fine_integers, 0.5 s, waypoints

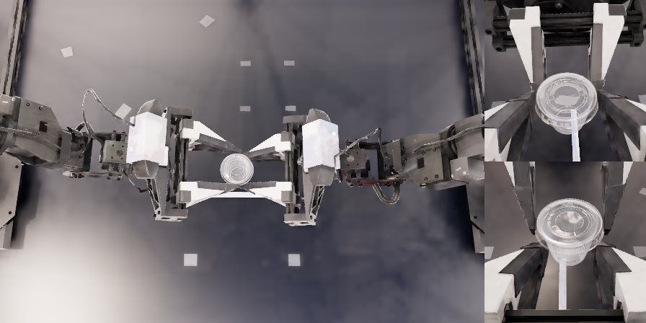R 12 -1 118, 1 95 -32, 100 0 1, 31. L 12 14 140, 0 -94 -35, -100 1 -2, 45. Camera -171 -6 814, 28 1 -96, 1 -100 -1
1235,-126,11826,-14451,-14456,-10475,3111,1220,1416,14049,14497,-14833,10325,4524

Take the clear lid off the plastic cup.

1114,-130,11738,-14400,-14515,-10425,2411,1040,1369,15400,13478,-16616,12731,4140
